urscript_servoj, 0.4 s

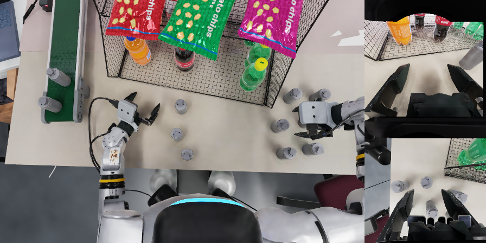R joints -44 -90 48 24 33 -12 85, 245 -267 94, -2 48 -88, 100 3 -1, 59. L joints -1 21 6 -5 -16 17 -32, 315 164 26, 84 -42 -34, -43 -90 5, 82. Camera 131 9 707, 17 6 -98, 4 -100 -5
servoj([-0.7663, -1.5765, 0.8402, 0.4140, 0.5804, -0.2121, 1.4781]) # right
rq_move(71) # right
servoj([-0.0243, 0.3650, 0.1056, -0.0910, -0.2775, 0.2979, -0.5542]) # left
rq_move(0) # left

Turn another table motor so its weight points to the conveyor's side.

servoj([-0.6992, -1.5063, 0.8874, 0.3158, 0.5202, -0.1626, 1.2973]) # right
rq_move(69) # right
